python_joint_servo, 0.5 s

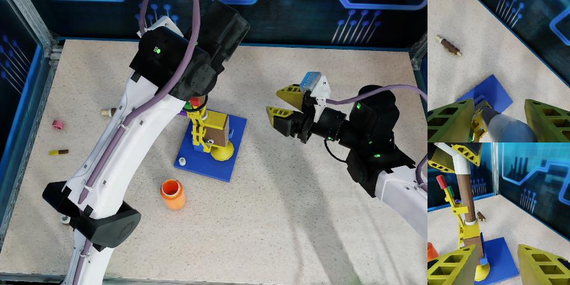R joints 15 88 55 19 -44 -11, 397 -85 252, 50 85 -17, 86 -51 0, 39. L joints -36 126 155 -91 -30 -73, 426 98 309, 62 18 -77, 59 -75 30, 51. Camera 34 34 826, 43 1 -90, 4 -100 1
right.servo_j([0.255, 1.535, 0.963, 0.327, -0.767, -0.184])
right.gripper.move(0.039)
left.servo_j([-0.624, 2.205, 2.714, -1.592, -0.522, -1.266])
left.gripper.move(0.051)

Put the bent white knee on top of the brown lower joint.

left.servo_j([-0.618, 2.159, 2.610, -1.527, -0.522, -1.256])
left.gripper.move(0.052)
